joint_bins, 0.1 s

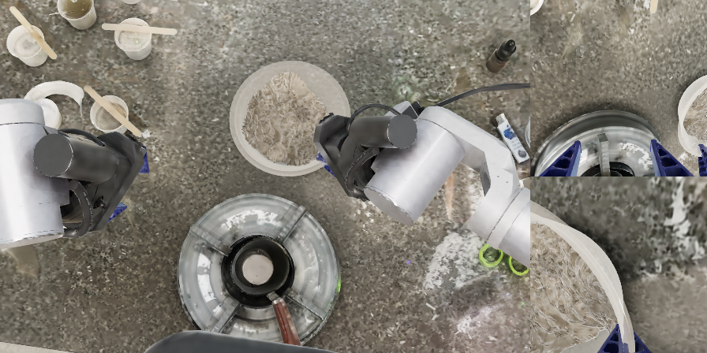R joints -65 -50 68 -95 -67 53 16, 436 -69 49, 29 30 -91, -64 -65 -42, 3. L joints -51 69 -32 -134 76 92 -45, 325 168 187, 23 -11 -97, 87 -42 26, 51. Camera 140 -26 1048, 25 4 -97, 14 -99 0

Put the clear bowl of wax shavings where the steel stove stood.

128 128 128 128 128 129 129 101 128 128 128 128 128 128 128 128
